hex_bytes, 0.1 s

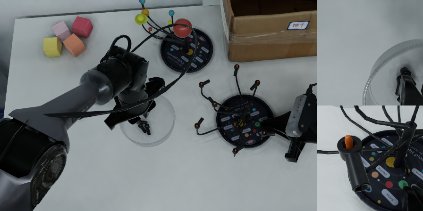R 144 868 332, -79 52 33, 38 0 92, 0. L -133 850 358, -3 100 1, 76 2 65, 15. Camera 884, -10 91 41, 99 11 0

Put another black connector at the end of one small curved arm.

7FB8047F8800800800FFF801804811800800800DD2
